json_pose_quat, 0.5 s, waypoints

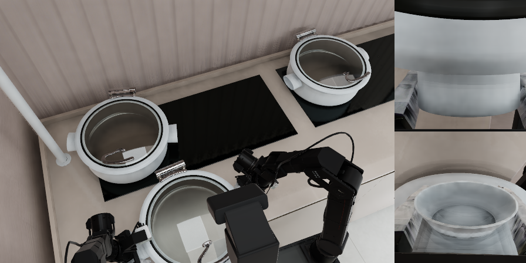R 213 -119 58, -3 34 -94, -99 -12 -1, 78. L 167 236 53, 6 -53 -85, -99 -12 0, 79. Camera -111 148 1120, 51 -17 -84, -32 -95 0
{"right": {"position": [0.213, -0.119, 0.058], "rotation": [0.120, -0.738, 0.652, 0.126], "gripper": 0.078}, "left": {"position": [0.167, 0.236, 0.053], "rotation": [0.186, 0.718, -0.638, 0.206], "gripper": 0.079}}

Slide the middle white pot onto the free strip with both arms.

{"right": {"position": [0.211, -0.122, 0.057], "rotation": [0.114, -0.738, 0.653, 0.125], "gripper": 0.098}, "left": {"position": [0.167, 0.237, 0.052], "rotation": [0.186, 0.719, -0.638, 0.203], "gripper": 0.098}}
